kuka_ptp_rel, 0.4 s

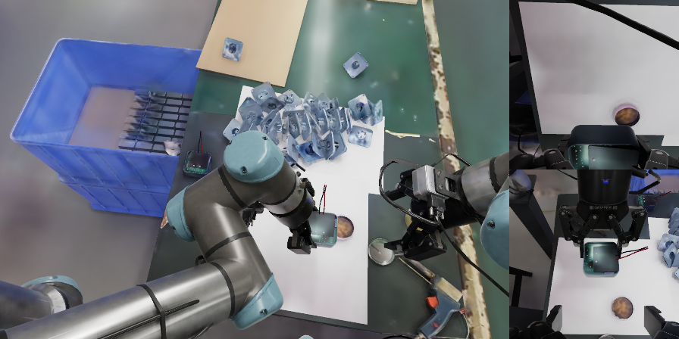R joints 53 -109 112 -77 -70 51, 360 -247 291, -1 42 -91, 100 1 0, 87. L joints 36 -88 121 -143 -104 33, 362 -127 186, 0 -42 -91, 100 0 0, 69. Camera 126 -41 902, 44 7 -89, 15 -99 0

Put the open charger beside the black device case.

R: GRIP(87.6)
L: PTP_REL {A1 14.66, A2 9.46, A3 -0.73, A4 -3.81, A5 -3.55, A6 14.93}
L: GRIP(29.1)
